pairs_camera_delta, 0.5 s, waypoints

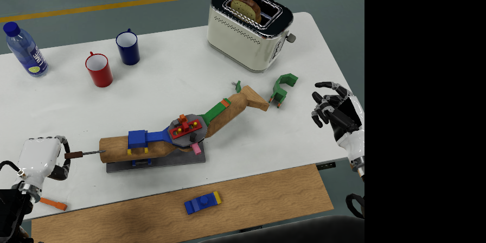R 274 -65 628, -59 -76 -27, 48 -60 64, 26, tips -59 125 175, -65 175 194, -64 126 142, -82 132 131, -102 138 120. L -283 85 770, 37 11 92, -12 -98 16, 13, tips 20 128 183, 22 179 192, 28 136 142, 50 141 136, 71 145 129. Camera 867, 0 -46 -89

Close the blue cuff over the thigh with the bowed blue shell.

R: position x=+3 y=+27 z=+36 rotation rx=-25.7 ry=-20.5 rz=+8.9 grip=+3 thumb thumb_x=+0 thumb_y=+0 thumb_z=+0 index index_x=+0 index_y=-1 index_z=+0 | L: position x=+0 y=+0 z=+0 rotation rx=-0.1 ry=+0.0 rz=+0.0 grip=-13 index index_x=+0 index_y=+0 index_z=+0 middle middle_x=+0 middle_y=+0 middle_z=+0 ring ring_x=+0 ring_y=+0 ring_z=+0
